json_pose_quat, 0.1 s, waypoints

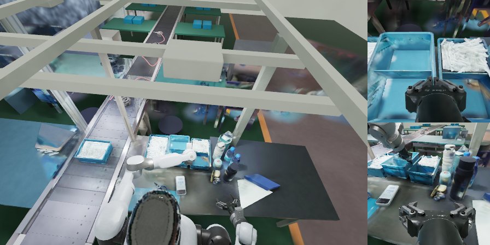R 298 -334 163, 78 21 -59, 26 -96 0, 102. L 642 -67 93, 58 3 -81, 5 -100 0, 4. Camera -64 -66 1298, 65 5 -76, 10 -99 3
{"right": {"position": [0.298, -0.334, 0.163], "rotation": [0.061, -0.883, -0.118, -0.451], "gripper": 0.102}, "left": {"position": [0.642, -0.067, 0.093], "rotation": [0.007, -0.952, -0.022, -0.304], "gripper": 0.004}}

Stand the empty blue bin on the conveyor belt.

{"left": {"position": [0.644, -0.067, 0.097], "rotation": [0.009, -0.951, -0.025, -0.309], "gripper": 0.000}}
